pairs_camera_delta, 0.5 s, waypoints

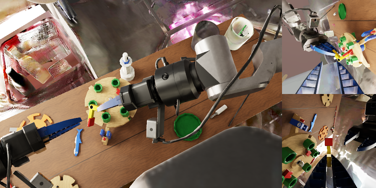R -94 32 601, -86 31 40, -40 7 -92, 10. L -153 64 556, 82 -38 43, -32 31 90, 33. Camera 878, 0 -36 -93

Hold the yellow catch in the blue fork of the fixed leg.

R: position x=+3 y=-29 z=-4 rotation rx=-28.9 ry=+17.8 rz=+21.0 grip=-10 | L: position x=-3 y=-19 z=+20 rotation rx=-29.7 ry=+15.4 rz=-32.5 grip=+1
